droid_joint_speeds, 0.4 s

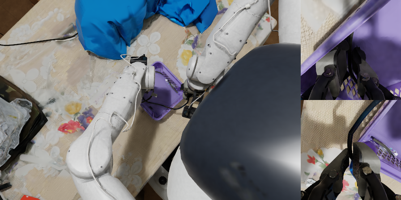R joints -146 52 115 -136 -37 -13 36, 189 -171 84, -7 13 -99, 90 44 -1, 4. L joints 7 -96 23 -65 -7 22 -58, 357 -72 16, 2 -3 -100, -77 -64 1, 4. Camera 204 54 962, 10 -12 -99, -76 -65 0

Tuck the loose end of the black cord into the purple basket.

[0.08, 0.24, 0.04, 0.15, -0.36, -0.43, -0.17, 1.00, 0.00, 0.00, 0.00, 0.00, 0.00, 0.00, 0.00, 1.00]
